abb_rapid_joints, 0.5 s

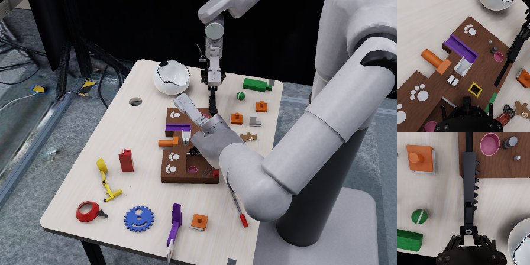R joints 58 43 -96 -78 -3 23 55, 389 -260 43, -1 0 -100, 97 23 -1, 18. L joints -41 41 87 -94 -78 26 15, 361 33 42, 30 -50 -81, -61 -75 24, 0. Camera 167 853 984, 17 -67 -72, -97 -24 0
T_ROB_R: MoveAbsJ [58.3,43.0,-96.1,-78.4,-3.3,23.4,54.9], vmax, fine, tool0;
T_ROB_R: g_MoveTo 17.8;
T_ROB_L: MoveAbsJ [-40.6,40.9,86.8,-93.7,-78.3,25.6,15.3], vmax, fine, tool0;
T_ROB_L: g_MoveTo 0.0;

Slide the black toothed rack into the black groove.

T_ROB_R: MoveAbsJ [58.2,40.6,-96.3,-80.6,-3.7,28.1,55.2], vmax, fine, tool0;
T_ROB_R: g_MoveTo 14.3;
T_ROB_L: MoveAbsJ [-40.5,40.9,86.9,-93.5,-78.3,25.8,15.3], vmax, fine, tool0;
